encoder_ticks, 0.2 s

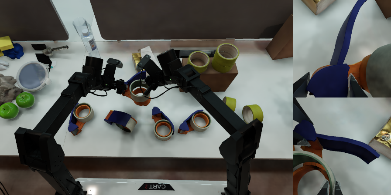R joints 32 119 112 -44 -17 -18, 439 31 192, 36 59 -73, 84 -55 -2, 7. L joints -11 103 88 -39 23 7, 444 141 153, 41 -49 -77, -48 -83 27, 40. Camera -2 5 852, 48 3 -88, 2 -100 -3
2409,3401,3319,1553,1857,1842,7,1918,3222,3046,1606,2307,2123,40

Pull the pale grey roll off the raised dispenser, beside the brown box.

2411,3374,3324,1534,1900,1894,0,1918,3222,3046,1606,2307,2123,0
